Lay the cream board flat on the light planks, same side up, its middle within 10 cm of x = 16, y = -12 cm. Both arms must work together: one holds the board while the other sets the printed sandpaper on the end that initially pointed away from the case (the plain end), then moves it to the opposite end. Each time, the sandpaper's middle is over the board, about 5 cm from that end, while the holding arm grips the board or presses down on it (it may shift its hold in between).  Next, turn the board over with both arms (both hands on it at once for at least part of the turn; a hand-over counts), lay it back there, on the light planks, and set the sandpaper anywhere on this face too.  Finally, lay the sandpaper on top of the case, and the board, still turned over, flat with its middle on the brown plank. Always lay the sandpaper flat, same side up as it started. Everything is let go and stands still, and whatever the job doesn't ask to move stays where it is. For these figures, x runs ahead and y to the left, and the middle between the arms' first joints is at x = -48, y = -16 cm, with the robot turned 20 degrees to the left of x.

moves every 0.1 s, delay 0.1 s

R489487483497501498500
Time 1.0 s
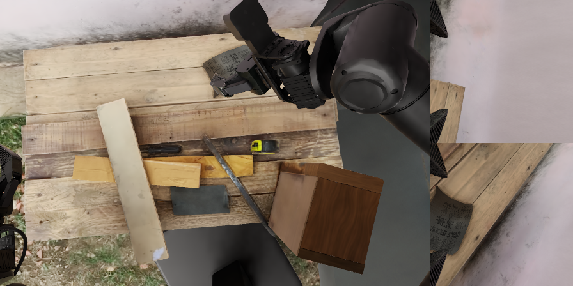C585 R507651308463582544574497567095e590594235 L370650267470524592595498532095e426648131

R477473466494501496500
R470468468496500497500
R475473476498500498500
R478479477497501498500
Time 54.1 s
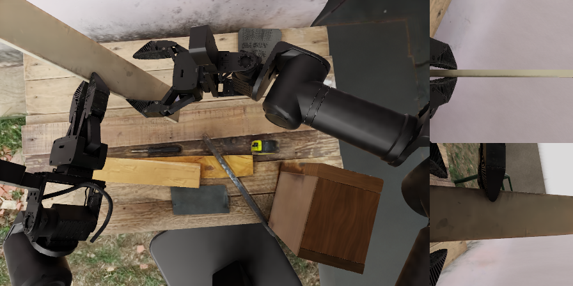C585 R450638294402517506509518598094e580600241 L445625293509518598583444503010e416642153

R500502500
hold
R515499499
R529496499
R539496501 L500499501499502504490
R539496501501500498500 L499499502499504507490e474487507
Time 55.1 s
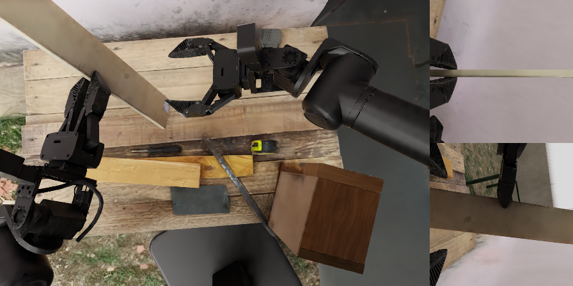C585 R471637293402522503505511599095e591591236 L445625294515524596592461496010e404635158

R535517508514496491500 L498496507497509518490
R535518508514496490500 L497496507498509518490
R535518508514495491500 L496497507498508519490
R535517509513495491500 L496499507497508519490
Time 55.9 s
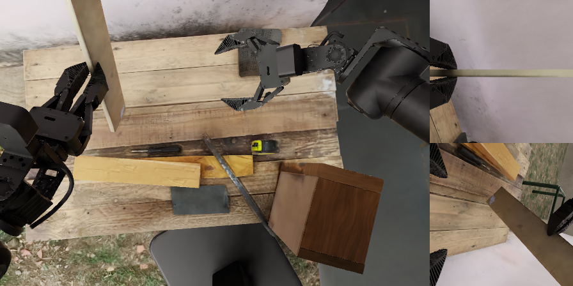C585 R497651297411546501487473595095e595585233 L444626299522541588596510472010e392615173

R534516508514496491500 L499511510497508519490
R535517508513495490500 L500514510497508519490
R535517508513495491460 L502517509497508518490
R534516509514495491460 L501518509497508519490
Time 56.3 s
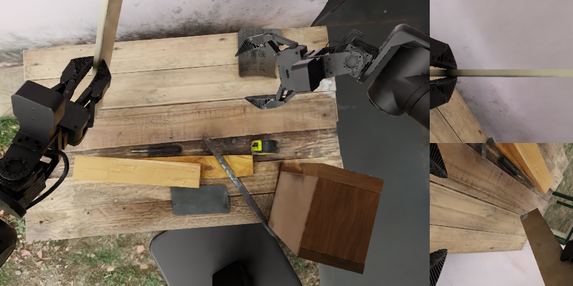C585 R510659299418557504475457587093e596584231 L445631302520550584586532460010e391605180

R535517508514495491460 L501519509497508519490
R534515508514495491460 L501518509497508519490
R535517508514496491469 L500519509497508519490
R534516508514495491479 L500520509497508519490
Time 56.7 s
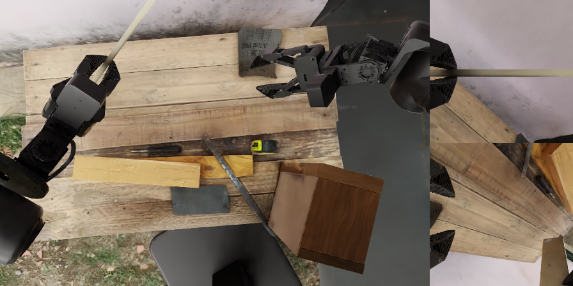C585 R522665302425565510463446576049e597583231 L446638305517558580572549450010e392598185

R535516507513495491490 L499525507497508518490
R534515508513495491500 L498529505497508517490
R535515507514495491500 L497534502497507517490
R534515507514495491500 L497536501498507518490
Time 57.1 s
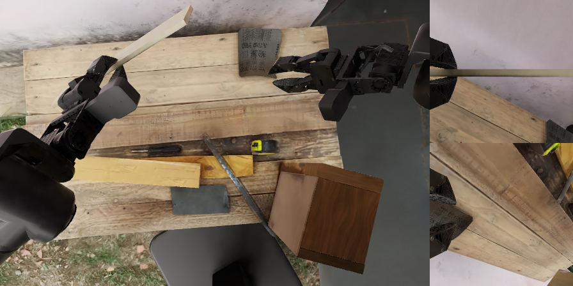C585 R536673304434572519448438559028e598581230 L446649307510565575549563439010e397591191

R527512505510497493500 L498537501497508517490
R518507504506498495500 L497537500497508517490
R509503501503499498500 L495536501498507517490
R503500501 L497537501497507517490e520510508
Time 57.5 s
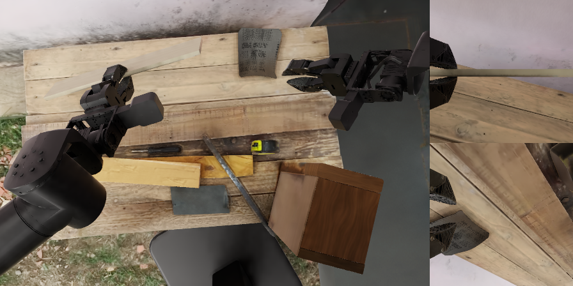C585 R545677306439575524440436548028e599579229 L446664307503569572525570433010e403591195

R502500501 L497534501497506515490e519513506
L498532499498505512490
L498526498499503507490
L497519500
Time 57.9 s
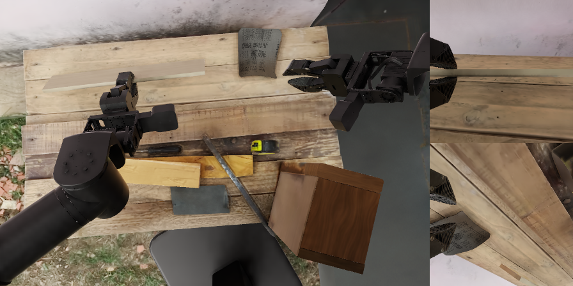C585 R546677306439575525440436548028e599579228 L446675308496571571507571430010e410594198

L497510501500500501514
L498506500500500500514
L499509496500500500512e499513495
L499515493500499500506e499518493
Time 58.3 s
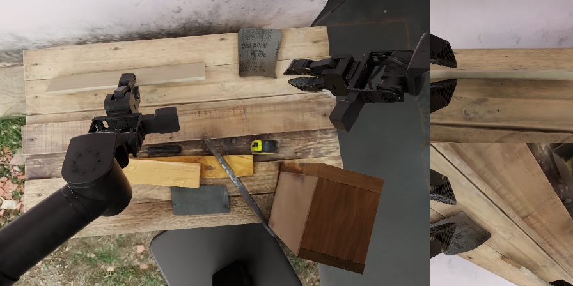C585 R546677306439575525440436548028e599579228 L446679308496571570505570429018e411596198

L499520488
L500517489
L499509488
L499504485
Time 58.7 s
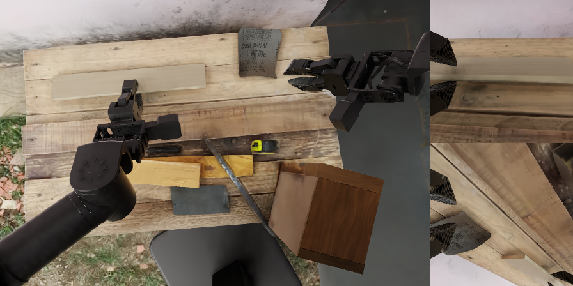C585 R546677306439575525440436548028e599579228 L446685304495571570505570429023e410601195

L499492481
L498483478e480499489
L490476482e475495487
L482478483
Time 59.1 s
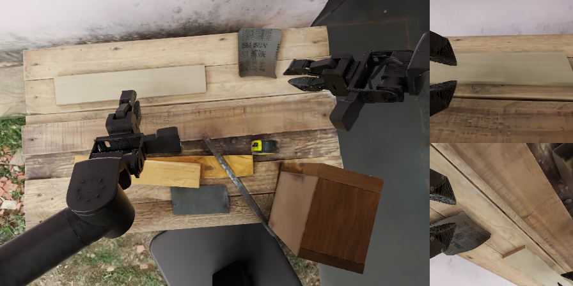C585 R546677306439575525440436548028e599579228 L445681296495571570505570429024e404601192

L474479485
L472476488
L470476488
L470477488
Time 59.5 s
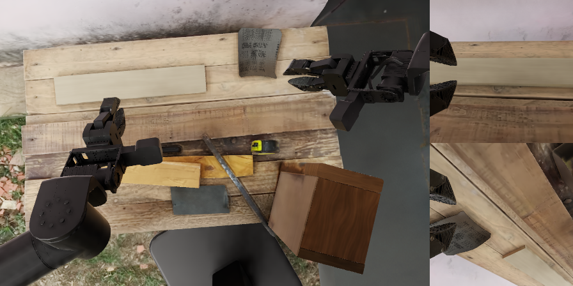C585 R546677306439575525440436548028e599579228 L436673290496571570505570429024e393596186

L470478488
L471478488
L470478487
L470478487
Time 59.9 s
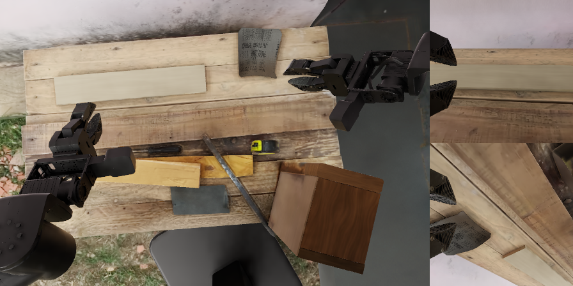C585 R546677306439575525440436548028e599579228 L425664285495571570505570429024e383589179

L471479487
L471479487
L470479486
L470479487e483489471
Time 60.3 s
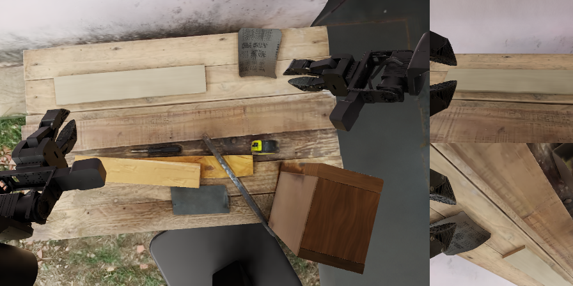C585 R546677306439575525440436548028e599579228 L414655280496571570505570429024e375583170

L470479488e486491472
L475481489
L481485493
L484488495
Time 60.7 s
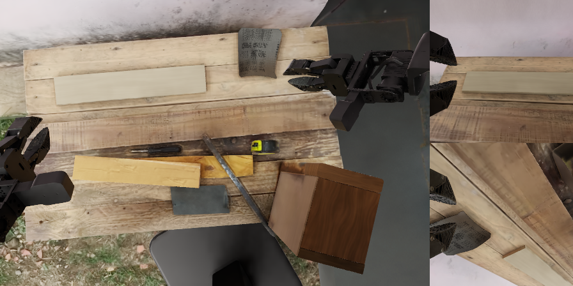C585 R546677306439575525440436548028e599579228 L404648275495571570505570429024e369579160

L486490494
L486491495
L489494496
L491496496
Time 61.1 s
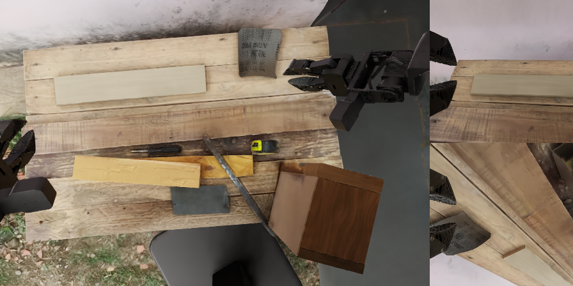C585 R546677306439575525440436548028e599579228 L400644274495571570505570429024e367576156

L492497496
L494498498
L493498498
L493497497
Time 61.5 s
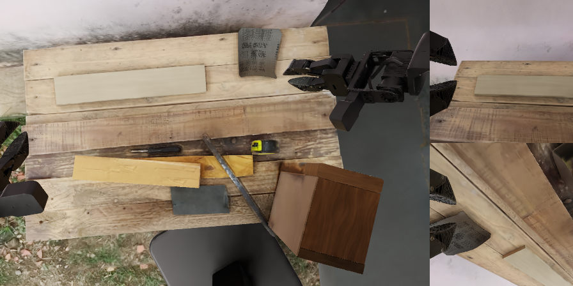C585 R546677306439575525440436548028e599579228 L398642272495571570505570429024e367576153

L491497497
L495498498
L497500499
L498501500
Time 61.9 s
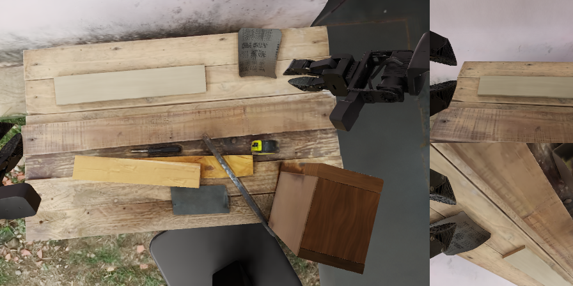C585 R546677306439575525440436548028e599579228 L396641272495571570505571429024e366575152

L497502500
L497502500
L498502500
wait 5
R495506502
R489512504
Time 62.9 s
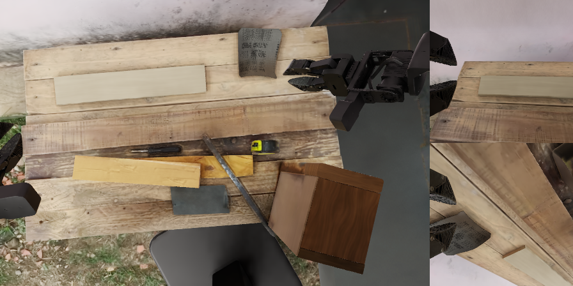C585 R546678306439575525440436548028e599579229 L396641272495571570505571429024e366575152

R484516504
R484515505
R488512504500501500500
R490510504
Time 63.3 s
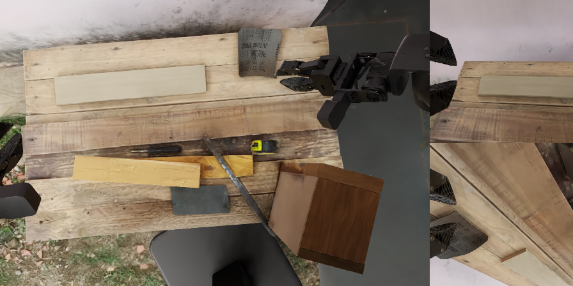C585 R542683308440575526440436548028e597583231 L396641272495571570505571429024e366575152

R492507501500500500486
R494505501500500500486
R497502501500500500475
R497501500500500501481
